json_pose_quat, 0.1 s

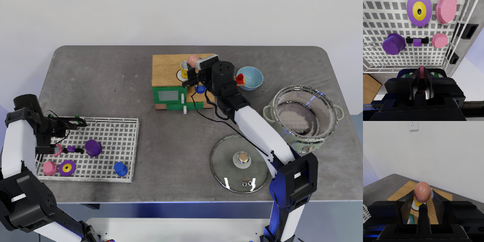R 547 -42 277, 85 44 -28, 46 -89 1, 42. L 371 438 116, 33 0 -95, 2 100 0, 9. Camera -4 8 915, 46 -1 -89, 0 -100 1
{"right": {"position": [0.547, -0.042, 0.277], "rotation": [0.141, -0.776, -0.192, -0.585], "gripper": 0.042}, "left": {"position": [0.371, 0.438, 0.116], "rotation": [0.165, 0.008, 0.986, 0.001], "gripper": 0.009}}

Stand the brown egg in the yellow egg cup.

{"right": {"position": [0.562, -0.026, 0.280], "rotation": [0.155, -0.712, -0.174, -0.663], "gripper": 0.036}, "left": {"position": [0.371, 0.438, 0.115], "rotation": [0.164, 0.008, 0.986, 0.000], "gripper": 0.000}}
